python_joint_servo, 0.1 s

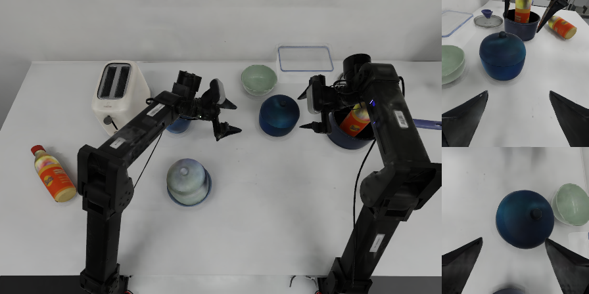R joints -3 122 121 -73 -31 -94, 476 -243 136, 22 51 -83, 97 0 25, 88. L joints -22 129 110 -31 49 39, 464 -38 119, 8 -86 -51, -99 -13 7, 88. Camera 49 1 758, 44 1 -90, 0 -100 -1
right.servo_j([-0.055, 2.135, 2.115, -1.278, -0.544, -1.645])
right.gripper.move(0.088)
left.servo_j([-0.384, 2.259, 1.924, -0.534, 0.853, 0.687])
left.gripper.move(0.088)

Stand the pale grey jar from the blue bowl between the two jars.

right.servo_j([-0.031, 2.067, 2.034, -1.229, -0.551, -1.582])
left.servo_j([-0.362, 2.188, 1.879, -0.656, 0.839, 0.791])
